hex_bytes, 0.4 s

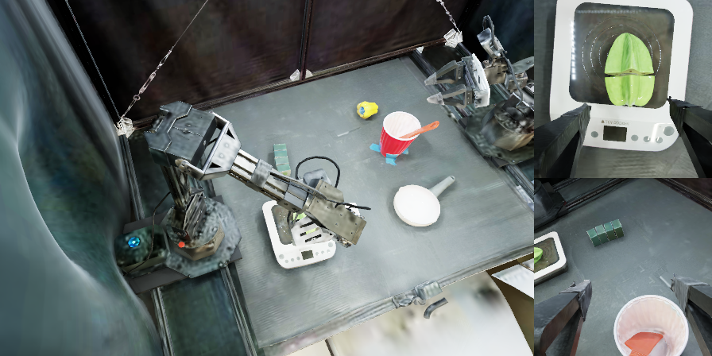R 392 634 626, -94 33 7, 14 18 97, 59. L 102 772 339, -20 87 45, 93 2 38, 58. Camera 886, 0 86 52, 100 0 0

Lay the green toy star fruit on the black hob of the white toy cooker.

done
